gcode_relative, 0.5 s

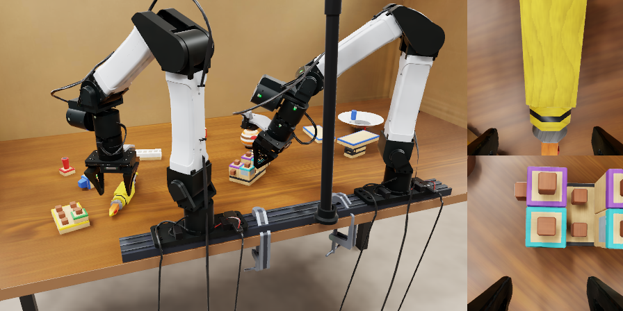R 174 35 76, 36 27 -89, 65 -76 3, 51. L 186 407 50, 2 1 -100, -38 -92 -1, 63. Camera -722 420 517, 87 -30 -40, -33 -95 -1

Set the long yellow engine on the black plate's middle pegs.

T1 G91 G1 X0.0 Y0.0 Z0.0 A0.0 B0.0 C0.0 S51.3
T2 G91 G1 X0.5 Y-0.1 Z-14.4 A0.2 B-0.2 C0.2 S64.3
